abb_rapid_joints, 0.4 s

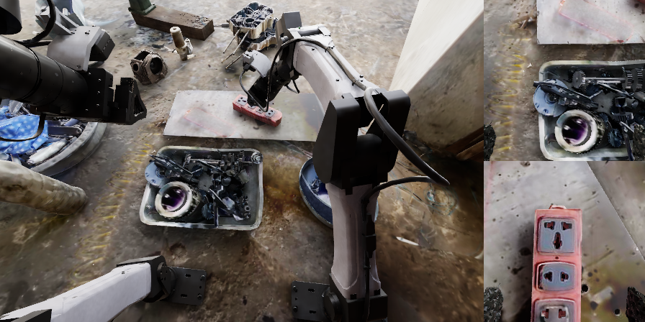R joints 14 140 132 -56 -24 -44, 538 11 105, 28 49 -83, 89 -45 4, 84. L joints 12 77 99 -84 5 11, 273 247 305, 46 1 -89, 0 -100 -1, 94. Camera 58 -7 557, 46 9 -88, 10 -99 -5
T_ROB_R: MoveAbsJ [14.3,140.1,131.9,-56.1,-23.8,-44.1], vmax, fine, tool0;
T_ROB_R: g_MoveTo 84.1;
T_ROB_L: MoveAbsJ [12.3,77.1,98.8,-84.5,5.4,11.3], vmax, fine, tool0;
T_ROB_L: g_MoveTo 94.0;

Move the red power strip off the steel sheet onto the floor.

T_ROB_R: MoveAbsJ [14.6,145.1,132.3,-56.4,-23.8,-44.1], vmax, fine, tool0;
T_ROB_R: g_MoveTo 84.0;
